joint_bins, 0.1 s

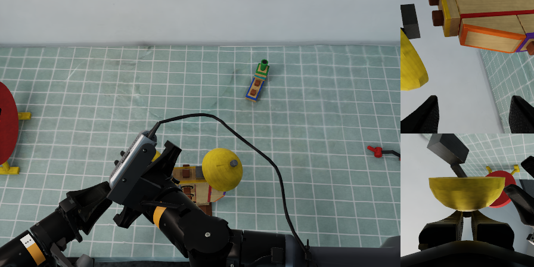R joints 83 89 -75 -62 42 53, 179 122 309, 65 61 -45, -76 56 -33, 10. L joints -75 8 -14 43 40 46, 142 175 220, 67 -68 -31, -18 25 -95, 49. Camera -7 -3 852, 40 0 -92, 1 -100 0

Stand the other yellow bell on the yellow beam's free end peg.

128 128 131 125 127 132 0 128 128 128 128 128 128 129
